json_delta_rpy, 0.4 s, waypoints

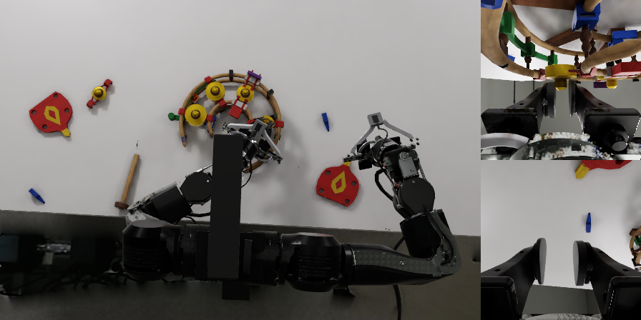R 288 -307 150, 45 11 -88, -26 97 -1, 30. L 332 -58 87, 78 -39 -49, 46 89 3, 16. Camera 10 -17 1560, 15 1 -99, 7 -100 0

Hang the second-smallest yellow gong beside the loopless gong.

{"right": {"position": {"x": 0.0, "y": -0.1, "z": 0.0}, "rotation": {"roll": 0.0, "pitch": -0.1, "yaw": 0.0}, "grip": 0.38}, "left": {"position": {"x": 6.3, "y": 1.9, "z": -1.0}, "rotation": {"roll": -0.5, "pitch": 0.4, "yaw": 3.5}, "grip": 0.00}}
